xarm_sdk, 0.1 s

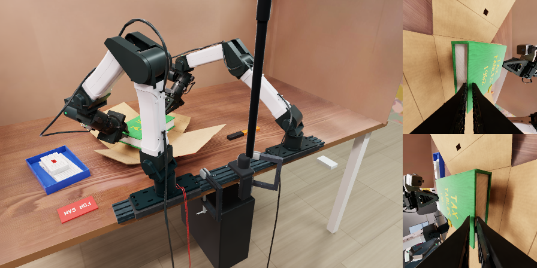R 388 95 83, -27 71 -65, 34 -56 -75, 9. L 278 284 87, 45 -57 -69, 37 -58 72, 9. Camera -592 453 565, 76 -42 -49, -48 -88 0
right.set_servo_cartesian([388.2, 95.5, 82.6, -130.7, -5.3, 24.9])
right.set_gripper_position(83)
left.set_servo_cartesian([278.3, 283.9, 87.5, 133.5, -2.6, 35.5])
left.set_gripper_position(86)

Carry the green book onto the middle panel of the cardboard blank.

right.set_servo_cartesian([385.9, 97.7, 77.5, -130.2, -5.7, 24.9])
right.set_gripper_position(0)
left.set_servo_cartesian([278.2, 275.4, 79.1, 130.4, -1.9, 34.6])
left.set_gripper_position(0)
